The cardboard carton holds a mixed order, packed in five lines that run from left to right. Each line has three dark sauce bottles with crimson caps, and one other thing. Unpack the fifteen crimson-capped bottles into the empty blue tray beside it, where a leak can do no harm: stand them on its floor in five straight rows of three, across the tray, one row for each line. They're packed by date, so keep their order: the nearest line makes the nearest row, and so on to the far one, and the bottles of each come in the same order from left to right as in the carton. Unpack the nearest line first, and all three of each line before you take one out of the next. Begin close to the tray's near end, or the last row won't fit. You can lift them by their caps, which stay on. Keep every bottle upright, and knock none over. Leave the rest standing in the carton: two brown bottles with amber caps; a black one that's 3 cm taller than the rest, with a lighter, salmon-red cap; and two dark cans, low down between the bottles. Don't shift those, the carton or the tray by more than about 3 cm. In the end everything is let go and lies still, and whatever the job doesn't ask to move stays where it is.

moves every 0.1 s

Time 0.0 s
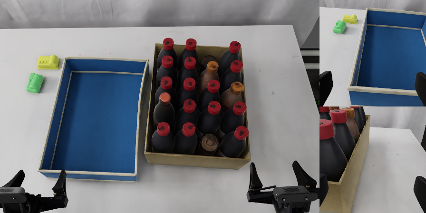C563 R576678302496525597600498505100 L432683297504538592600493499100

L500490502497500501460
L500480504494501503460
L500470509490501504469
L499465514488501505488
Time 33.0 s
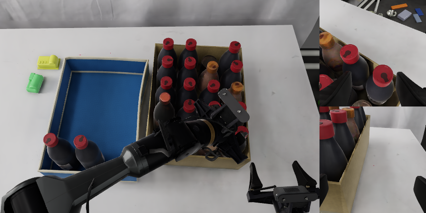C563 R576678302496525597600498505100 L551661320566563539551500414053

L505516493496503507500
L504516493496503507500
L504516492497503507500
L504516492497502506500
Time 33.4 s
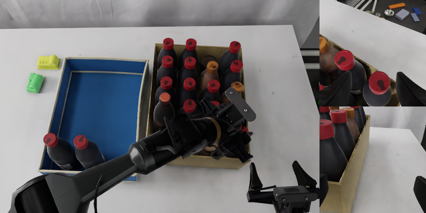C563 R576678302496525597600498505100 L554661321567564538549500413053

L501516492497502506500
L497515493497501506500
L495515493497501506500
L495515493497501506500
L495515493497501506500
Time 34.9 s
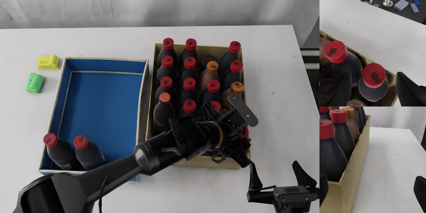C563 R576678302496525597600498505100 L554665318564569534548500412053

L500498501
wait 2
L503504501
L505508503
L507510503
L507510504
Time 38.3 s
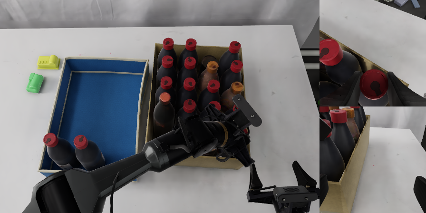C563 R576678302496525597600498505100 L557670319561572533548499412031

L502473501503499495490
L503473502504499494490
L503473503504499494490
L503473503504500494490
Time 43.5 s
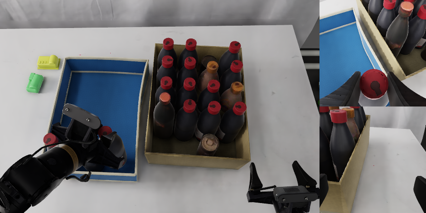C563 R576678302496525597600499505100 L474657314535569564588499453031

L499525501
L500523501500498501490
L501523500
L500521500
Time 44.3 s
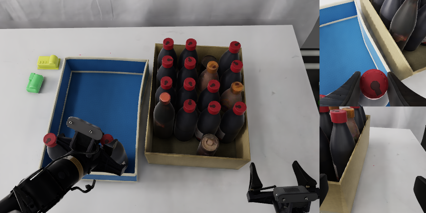C563 R576678302496525597600499505100 L474667313534567566589498455031

L500516502
L500517502
L500518502498500503490
L500515502498499503490
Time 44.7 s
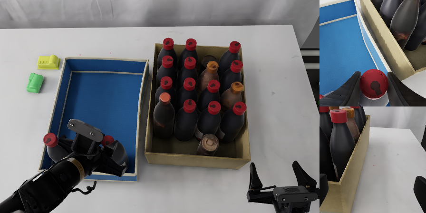C563 R576678302496525597600499505100 L474669313535567566589498455031

L500512502498500503490
L500510501498500503490
L500509501498500503490
L499510501498500503490
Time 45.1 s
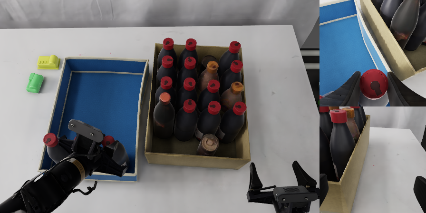C563 R576678302496525597600499505100 L474670313535566566590498455031

L499510501498500503490
L499508501499500503490
L499505501
L499503501
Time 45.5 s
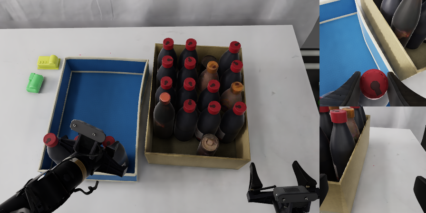C563 R576678302496525597600499505100 L474671314534567566589499455031

L499503500
L499503499
L499503499
L499503500
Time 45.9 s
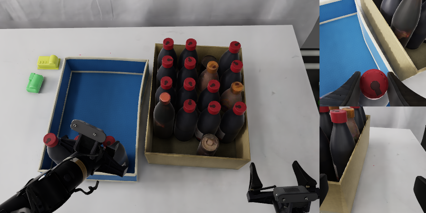C563 R576678302496525597600499505100 L474671314534567566589499455031

L498502499
L498502499
L499502500
L499502500
L499502499
L498502499
L498502499499500501524
L499501500499500501524
L499492498499499500519
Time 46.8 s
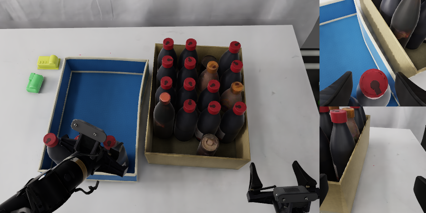C563 R576678302496525597600499505100 L475671314534567566589500455052

L499484496
L509480499498497501500
L521478503499497501500
L530483509499496500500
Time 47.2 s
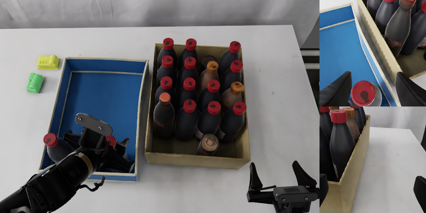C563 R576678302496525597600499505100 L480663315533567566590499456053

L533491513498494501500
L534496514498494501500
L535498514499494501500
L536498514499494501500
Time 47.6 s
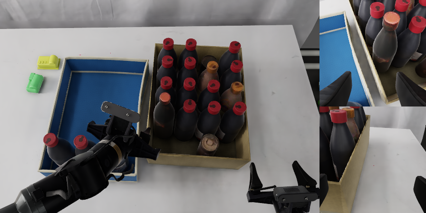C563 R576678302496525597600499505100 L493661320530568567592498460053

L536498514499493501500
L535499515499493501500
L535500515500493502500
L534501515500494502500
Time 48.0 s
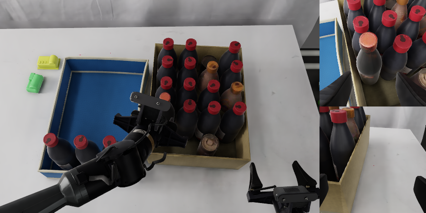C563 R576678302496525597600499505100 L506660325526568569594498466053

L533501515500494501500
L521502511500495501500
L517504510500495501500
L515505511500495502500
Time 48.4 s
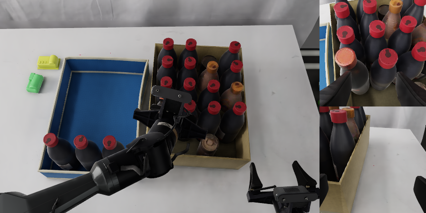C563 R576678302496525597600499505100 L516661330523568570595498470053

L515506511500496502500
L511505508500496502500
L507505507500497501500
L505505507500497501500
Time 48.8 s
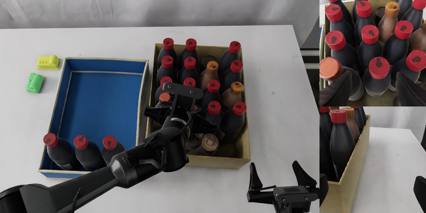C563 R576678302496525597600499505100 L521662333521568570596499472053

L504505506500497501500
L503505506500497501500
L502505506500497501500
L502504506500497501500
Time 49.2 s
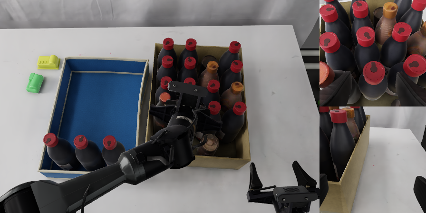C563 R576678302496525597600499505100 L523664335521568570596498473053

L502504506500497501500
L499503505500497502500
L497502503
L496501501
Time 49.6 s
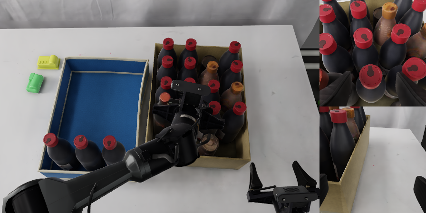C563 R576678302496525597600499505100 L524665336520568570597499475053

L496500501
L496500501
L496500501
L498500500
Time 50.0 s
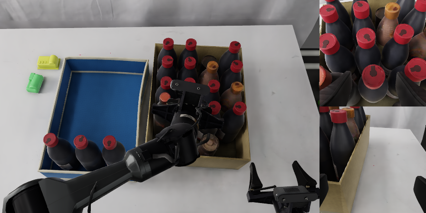C563 R576678302496525597600499505100 L524665336518568571597500476053

hold
hold
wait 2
L501505503
L502510505
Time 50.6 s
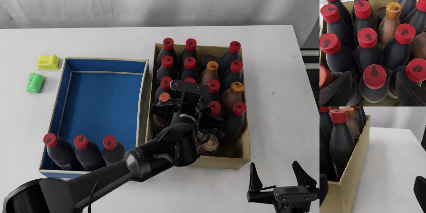C563 R576678302496525597600499505100 L523665336517568571597500477053

L503512506
L504510504
L503508504
L503508505
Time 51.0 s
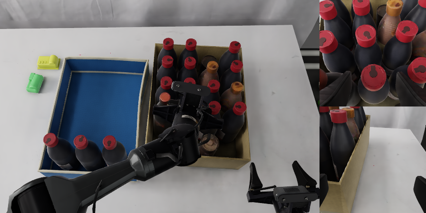C563 R576678302496525597600499505100 L524668337517569571597501477053

L503509505
L503511506
L503511506
L502508504
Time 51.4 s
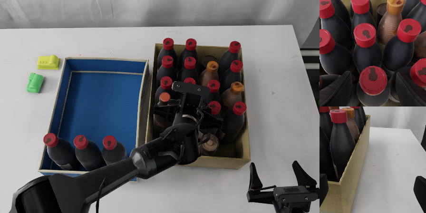C563 R576678302496525597600499505100 L524670339516569571597501477053

L502505503
L502502502
L502502501
L502501501
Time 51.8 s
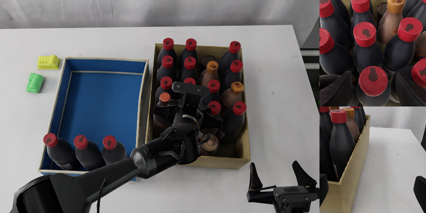C563 R576678302496525597600499505100 L524671339517569571597501477053

L502501501
L501502501
hold
hold
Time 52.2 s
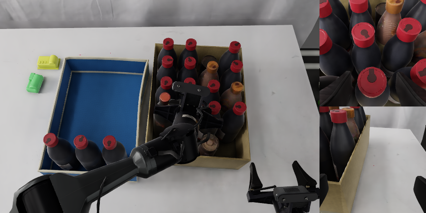C563 R576678302496525597600499505100 L525671339518568571597500476053

hold
hold
hold
L500500500500501499460
L500499500500501499460
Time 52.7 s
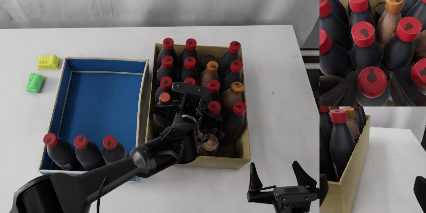C563 R576678302496525597600499505100 L525672339518569571597500476035

L500499500500500500461
L500498499500500500470
L500498499500500500470
L500498499500500500470
L500491500501500499490
L500484500
